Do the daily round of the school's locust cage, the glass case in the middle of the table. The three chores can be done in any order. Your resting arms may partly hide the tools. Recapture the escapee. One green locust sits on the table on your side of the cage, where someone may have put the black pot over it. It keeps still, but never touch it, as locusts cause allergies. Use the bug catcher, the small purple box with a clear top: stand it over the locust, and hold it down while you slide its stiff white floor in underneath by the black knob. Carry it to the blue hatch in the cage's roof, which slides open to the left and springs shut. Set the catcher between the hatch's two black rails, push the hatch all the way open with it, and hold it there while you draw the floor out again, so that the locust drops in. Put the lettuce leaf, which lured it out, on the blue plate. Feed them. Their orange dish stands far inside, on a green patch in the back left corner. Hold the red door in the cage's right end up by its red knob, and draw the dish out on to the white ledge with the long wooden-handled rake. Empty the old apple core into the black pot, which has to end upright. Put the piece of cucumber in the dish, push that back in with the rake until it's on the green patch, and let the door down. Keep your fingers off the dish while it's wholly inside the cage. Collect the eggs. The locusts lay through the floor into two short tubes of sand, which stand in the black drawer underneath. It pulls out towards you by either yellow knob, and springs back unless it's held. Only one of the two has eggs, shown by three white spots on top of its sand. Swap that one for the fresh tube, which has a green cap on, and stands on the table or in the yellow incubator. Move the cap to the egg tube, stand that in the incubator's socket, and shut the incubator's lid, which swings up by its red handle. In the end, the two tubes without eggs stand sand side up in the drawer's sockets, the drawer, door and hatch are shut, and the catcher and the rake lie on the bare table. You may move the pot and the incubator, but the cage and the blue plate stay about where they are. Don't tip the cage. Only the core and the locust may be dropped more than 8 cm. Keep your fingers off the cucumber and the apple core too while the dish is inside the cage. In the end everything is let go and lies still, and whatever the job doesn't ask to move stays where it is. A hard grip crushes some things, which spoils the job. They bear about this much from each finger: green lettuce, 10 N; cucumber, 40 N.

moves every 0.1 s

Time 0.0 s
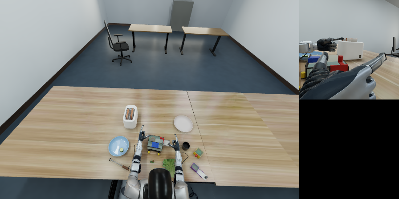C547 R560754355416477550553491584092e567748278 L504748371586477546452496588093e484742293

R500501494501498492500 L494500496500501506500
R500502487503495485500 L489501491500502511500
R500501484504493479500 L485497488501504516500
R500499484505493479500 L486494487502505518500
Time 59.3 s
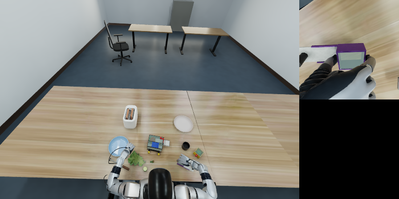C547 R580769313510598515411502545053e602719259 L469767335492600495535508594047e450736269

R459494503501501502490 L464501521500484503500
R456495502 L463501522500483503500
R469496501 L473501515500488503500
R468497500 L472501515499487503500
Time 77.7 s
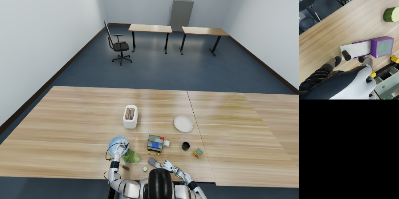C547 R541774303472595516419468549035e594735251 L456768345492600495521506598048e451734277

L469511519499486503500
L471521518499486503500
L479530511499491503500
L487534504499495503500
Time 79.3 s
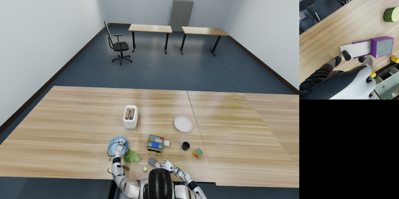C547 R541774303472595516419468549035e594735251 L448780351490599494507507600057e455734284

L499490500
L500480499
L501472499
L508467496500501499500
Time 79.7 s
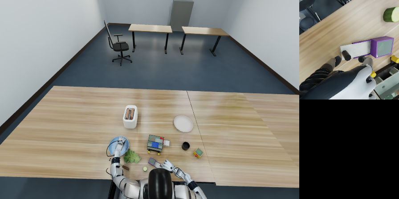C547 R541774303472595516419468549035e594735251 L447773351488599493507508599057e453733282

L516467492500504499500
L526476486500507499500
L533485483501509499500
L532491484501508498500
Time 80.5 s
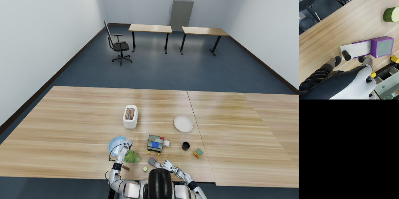C547 R541774303472595516419468549035e594735251 L466764340487599496526507596061e451736274

L517497490500504499500
L514499491500503499500
L513500491499503499500
L510500493
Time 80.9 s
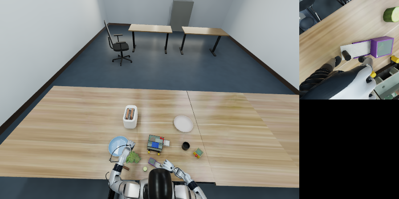C547 R541774303472595516419468549035e594735251 L471762338487599497531507595061e451737272

L508500494499502499500
L508501494
L507501494499501499500
L507501494499501499500
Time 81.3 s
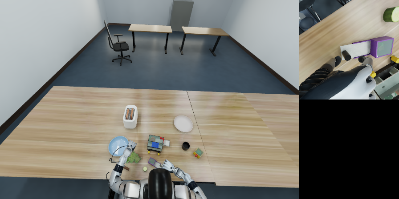C547 R541774303472595516419468549035e594735251 L473762337488599497533507594061e452738272

L505501495
L503502496
L501502497
L500502497
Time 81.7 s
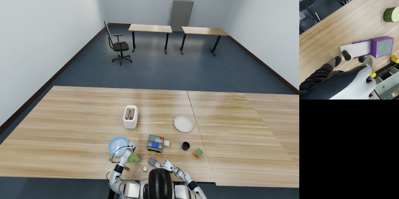C547 R541774303472595516419468549035e594735251 L475762336488599497534507594061e452738272

L500502497
hold
hold
hold
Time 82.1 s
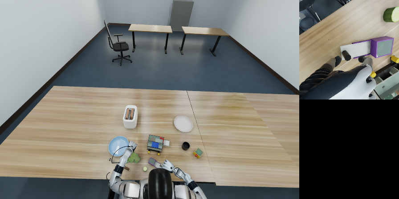C547 R541774303472595516419468549035e594735251 L475762335488599496534508594061e452738271

hold
hold
L504506492500506499507
L508512485499512497507
L513517479499518496508
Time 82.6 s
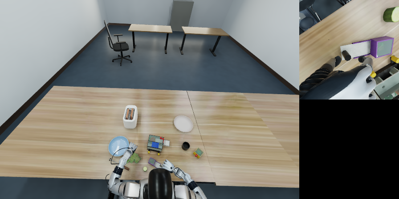C547 R541774303472595516419468549035e594735251 L476765332490599496541508591067e451738268

L515517477500519495507
L515520475499520495508
L516521475499520494506
L511514484499514496500
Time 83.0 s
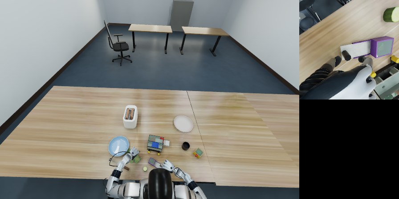C547 R541774303472595516419468549035e594735251 L480771324495600497560505580074e449737263

L508515485499511497500
L507516487499510498500
L506519485498510498500
L504518490499507499500
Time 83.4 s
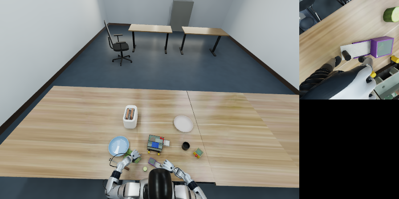C547 R541774303472595516419468549035e594735251 L483776320497600498568504573074e449737262

L501516494499503499500
L500514497
L500512497
L501511497
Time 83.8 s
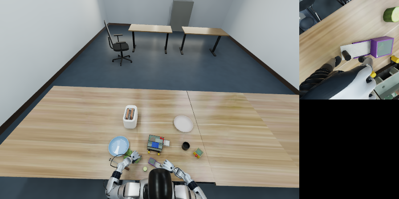C547 R541774303472595516419468549035e594735251 L482780319498600497569503572074e450738261

L501510498
L501509498
L501507499
L501506499
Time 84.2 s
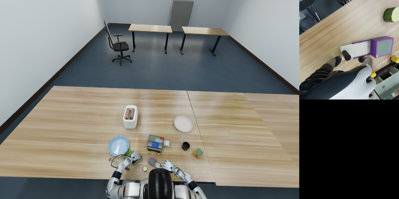C547 R541774303472595516419468549035e594735251 L482783319498600497569504572074e450738261

L501504500
L501503500
L501502500499501500488
L501501499499501499488
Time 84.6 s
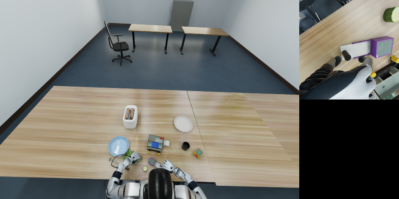C547 R541774303472595516419468549035e594735251 L482784319497600497569504572072e450739262

L501501499500500499495
L501502498
L501501498
L501501498
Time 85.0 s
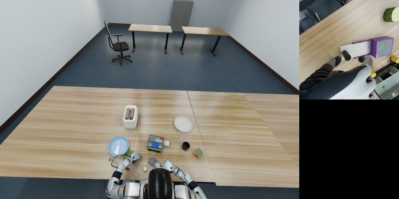C547 R541774303472595516419468549035e594735251 L483783319498600497569503572065e450739262

L501501498499500500495
L501501498499501500495
L500501499
L499501499
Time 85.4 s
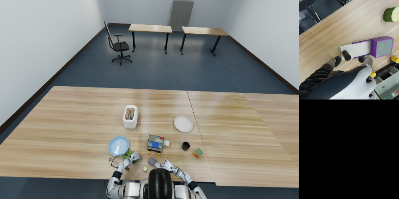C547 R541774303472595516419468549035e594735251 L483783319499600498569503572060e450739262

hold
hold
L499501499499500501494
L499501499500500501494
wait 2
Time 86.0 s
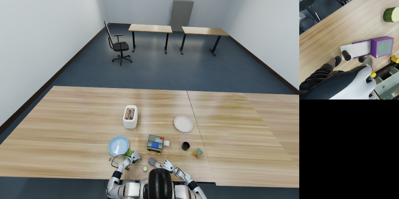C547 R541774303472595516419468549035e594735251 L483783319499600497570503571054e450739262

hold
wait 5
L499501500500500499500
L499502500501500499500
hold
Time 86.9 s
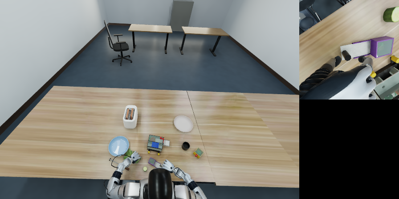C547 R541774303472595516419468549035e594735251 L483783319500600498570502571054e450739262

hold
L499502499
L499502499
L499502499
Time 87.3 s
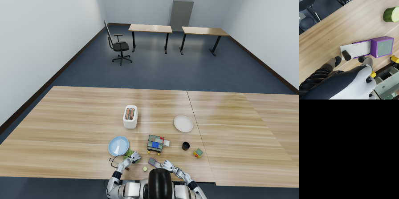C547 R541774303472595516419468549035e594735251 L483783319500600499570501571054e450739261

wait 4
L500501500498499501500
L500501500498499501495
L500501500498499500495
hold
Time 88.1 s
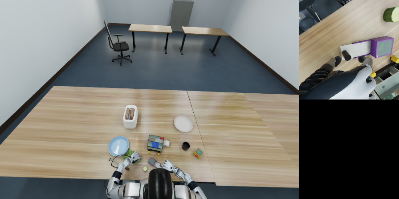C547 R541774303472595516419468549035e594735251 L483783319499600498570502571050e450739262

hold
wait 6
L500501500500500501512
L500501500500500501512
L500501500500500500505
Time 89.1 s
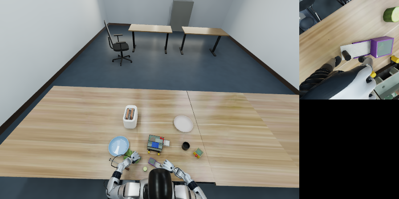C547 R541774303472595516419468549035e594735251 L483783319499600498570502571053e450738262

hold
hold
hold
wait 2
L501501500500500499495
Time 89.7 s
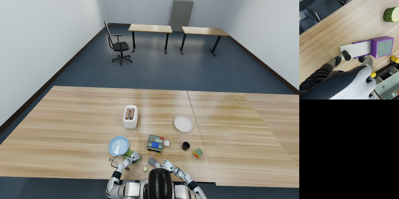C547 R541774303472595516419468549035e594735251 L483783319499600498570502571054e450738262

L501501500500500500495
hold
hold
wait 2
L501501500500499500494
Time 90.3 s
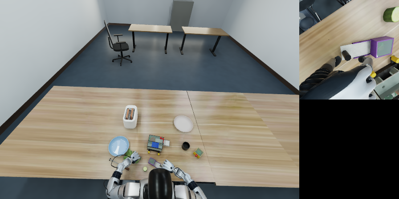C547 R541774303472595516419468549035e594735251 L483783319500600498570502571052e450738261

L501501500500499500494
hold
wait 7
L501499500
L501498500
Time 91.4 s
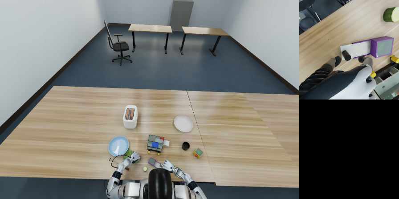C547 R541774303472595516419468549035e594735251 L483783319499600498570502572049e450739261

L502496499500500502500
L503494499502500503500
L504489498504501505500
L506485499506501507500
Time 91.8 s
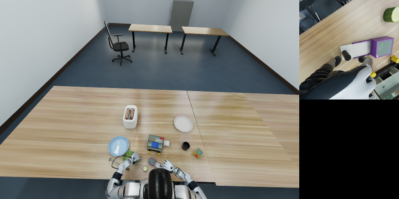C547 R541774303472595516419468549035e594735251 L483783317492600498569507572049e450738260

L505476502507497506500
L504466507508492504500
L494465516507488502500
L485467524506485500500
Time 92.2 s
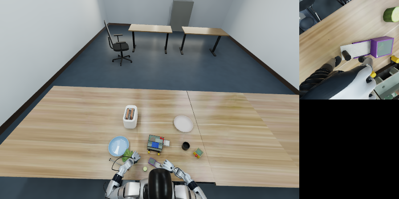C547 R541774303472595516419468549035e594735251 L481775318484599501561509579049e450738258

L486477521504489499500
L482484524504490498500
L477490527503491498500
L471492531503489498500
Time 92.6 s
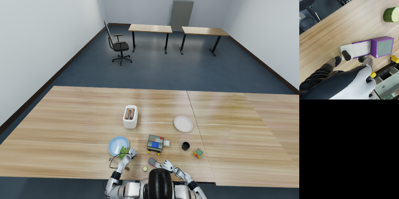C547 R541774303472595516419468549035e594735251 L473772325483598500550509586049e449737262

L471493531503490497500
L471493531503490497500
L471493532504490498500
L471493532504490498500
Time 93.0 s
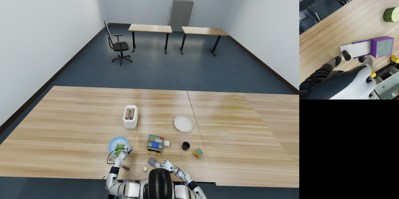C547 R541774303472595516419468549035e594735251 L462772335484599498539509592049e449735268

L470493532503489498500
L470494530503490498500
L473498528503491498500
L476503524503492499500
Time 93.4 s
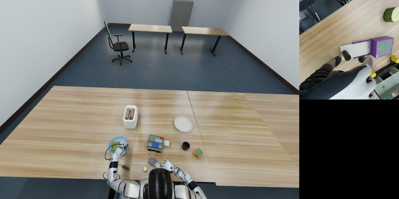C547 R541774303472595516419468549035e594735251 L452772344485599496527508596049e450733276

L482503522503494499500
L489502517503496499500
L495503513504499499500
L501505510504500499500
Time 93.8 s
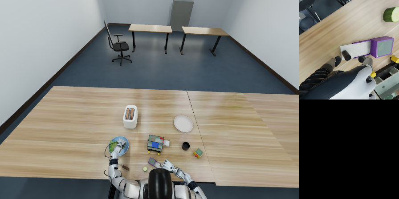C547 R541774303472595516419468549035e594735251 L446777347485599494521509597049e451732281

L504503510504501499500
L504501510504501499500
L503499510505501499500
L504499510505501499500
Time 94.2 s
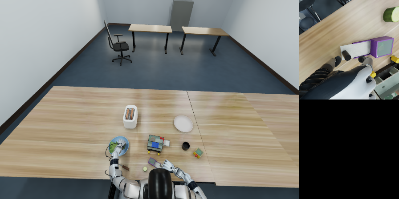C547 R541774303472595516419468549035e594735251 L446780346485599493521510597049e452733281

L504497511505501499500
L504496511505501499500
L504495511505502499500
L505494510504502499500
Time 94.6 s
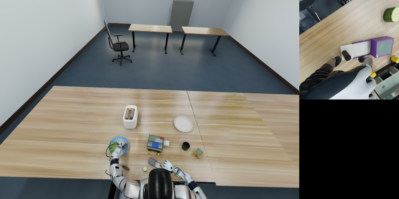C547 R541774303472595516419468549035e594735251 L446782347485599495521508597049e453733282

L505494509504501499500
L506494509503501498500
L506494509503501498500
L506494508503502499500
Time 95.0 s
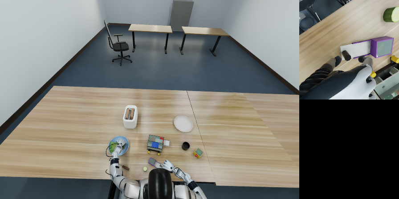C547 R541774303472595516419468549035e594735251 L446782347485599495520508598049e453733283

L506494507503502499500
L505494507503502499500
L504494506503501499500
L502496504
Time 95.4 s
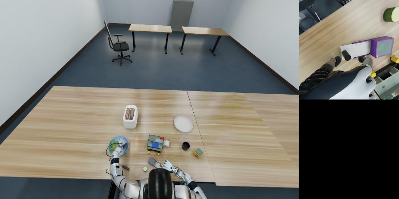C547 R541774303472595516419468549035e594735251 L447781349486599497522506597049e453733283

L501498502
hold
hold
hold
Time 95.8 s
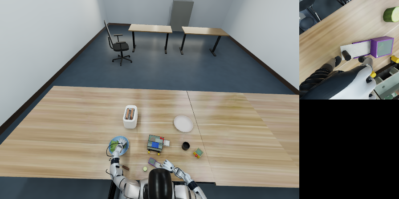C547 R541774303472595516419468549035e594735251 L448780349486599498522505597049e453733283

hold
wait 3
L499500500500500500515
L499500500500500500515
L499500499499500500507
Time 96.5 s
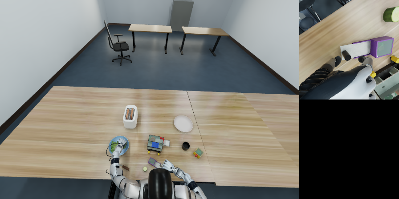C547 R541774303472595516419468549035e594735251 L448780349486599498522505597056e453733283

hold
hold
hold
L500495501500500500506
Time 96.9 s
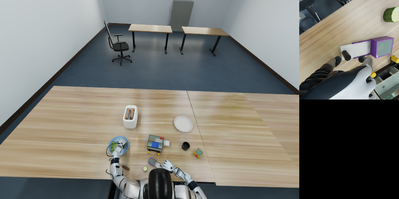C547 R541774303472595516419468549035e594735251 L447780349486599497522506597058e453733283

L500490501500500500506
L501477501
L501468501
L512467494501501499500
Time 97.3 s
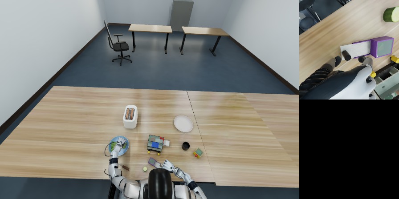C547 R541774303472595516419468549035e594735251 L447773349486599497522506597061e451732281

L524469490501503497500
L535479487502504496500
L538486486502504496500
L537493486503503496500
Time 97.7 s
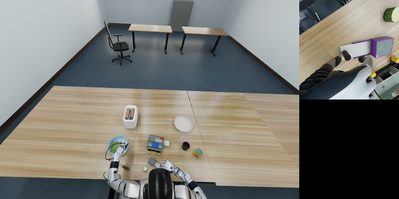C547 R541774303472595516419468549035e594735251 L458767343489599497526505596061e450735275

L537495485503503496500
L537495485503503496500
L536495485502503496500
L535496484502503496500
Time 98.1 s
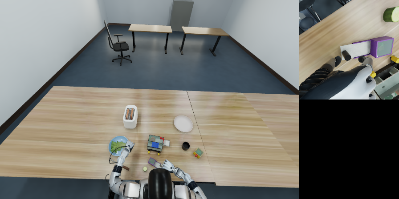C547 R541774303472595516419468549035e594735251 L471766338495600500530501595061e452739270

L537498483501503497500
L537499483501503497500
L536499483501503497500
L536501481501503497500
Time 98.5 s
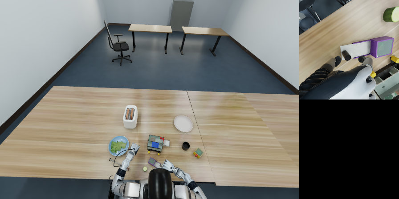C547 R541774303472595516419468549035e594735251 L484765332500600501534499594061e456744267

L536501482501504497500
L537503482502504497500
L538505481501504497500
L537506481501503497500
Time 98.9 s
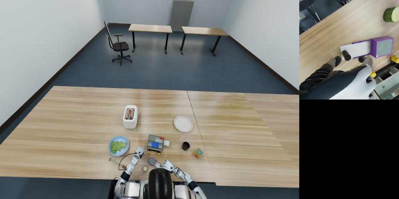C547 R541774303472595516419468549035e594735251 L494766327505600502537497593061e461747264

L537508481501504497506
L535509482501503497506
L533509483501504497500
L526506487502503498500
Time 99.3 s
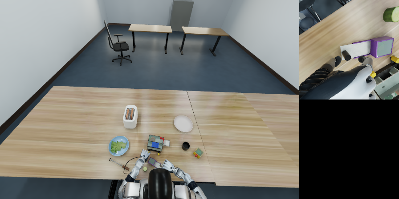C547 R541774303472595516419468549035e594735251 L507769321509600502541495591065e468751260

L521505489502503498500
L519505490501502498500
L518505491
L516505491500501498500
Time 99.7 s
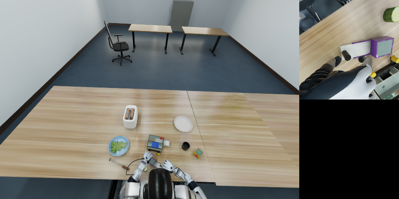C547 R541774303472595516419468549035e594735251 L512771318510599503542493590065e470752259

L514504492
L512503492500502499500
L512503493
L512503493500502498500
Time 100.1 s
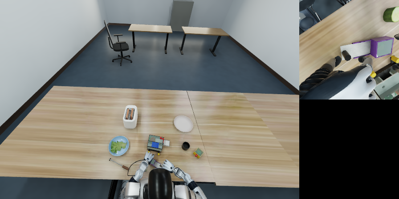C547 R541774303472595516419468549035e594735251 L514772317510599503543493590065e472752258

L512503493
L509502494
L507500495
L505500496
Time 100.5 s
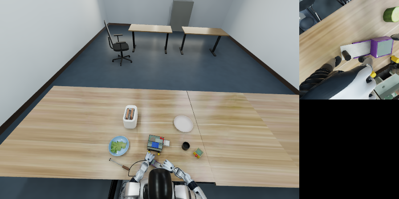C547 R541774303472595516419468549035e594735251 L515772316511599503543492590065e473753257

L505500496
L505500496
L505500496
L504499497
L503499498
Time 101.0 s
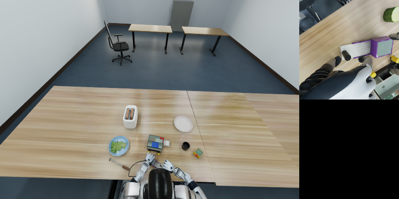C547 R541774303472595516419468549035e594735251 L516773315511599503544492590065e473753257

L502499499
hold
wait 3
L500507500
L500513500
